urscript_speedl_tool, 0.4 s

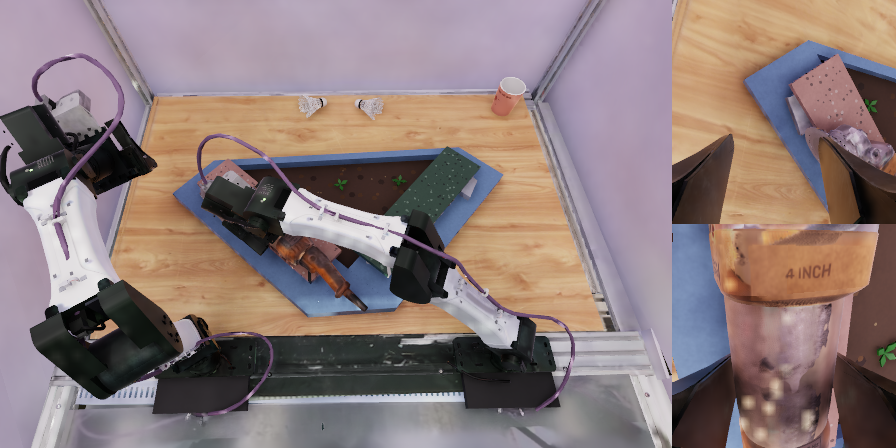R -134 743 380, -18 85 50, 65 -28 71, 65. L -387 600 439, -2 64 77, 92 -28 25, 62. Camera 838, 0 89 46, 100 0 0

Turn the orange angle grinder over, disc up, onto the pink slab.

speedl(in_tool([0.000, 0.012, -0.011, 0.49, -0.14, 0.19]), a=5) # right
rq_move(183) # right
speedl(in_tool([0.000, 0.000, 0.000, 0.00, 0.00, 0.00]), a=5) # left
rq_move(75) # left
